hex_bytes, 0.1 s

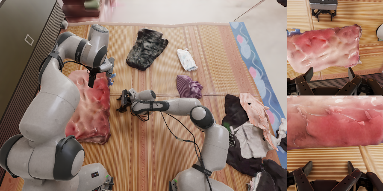R -203 1121 461, -82 58 0, 0 0 100, 89. L -291 746 458, -34 93 -16, 1 -17 -99, 89. Camera 1134, 1 90 44, 100 -2 0

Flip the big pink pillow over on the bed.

8037F88048067EB8070187977FB86F80A83380F00B
